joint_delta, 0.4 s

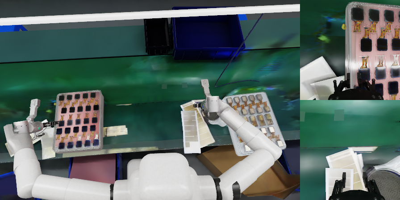R joints 60 60 -70 -99 130 46 -60, 472 -287 102, 34 1 -94, 1 -100 -1, 43. L joints 73 101 -44 -53 -81 42 -42, 406 629 94, 38 -15 -91, 5 -98 18, 18. Camera 48 57 1271, 38 -2 -93, -5 -100 0

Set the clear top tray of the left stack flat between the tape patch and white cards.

R500500500500500500500499 L513503502503491489504499
